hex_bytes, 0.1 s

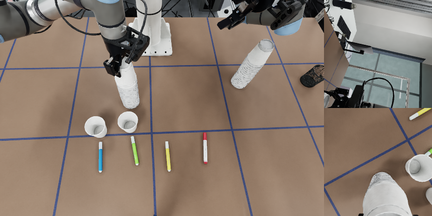R -118 541 404, 0 100 1, -45 1 -89, 72. L 182 314 415, -85 6 -53, 5 -98 -19, 87. Camera 825, 4 91 41, 100 -5 0

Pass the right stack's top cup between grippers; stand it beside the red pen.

7FF80381B8008008002EC80080080080080080000A
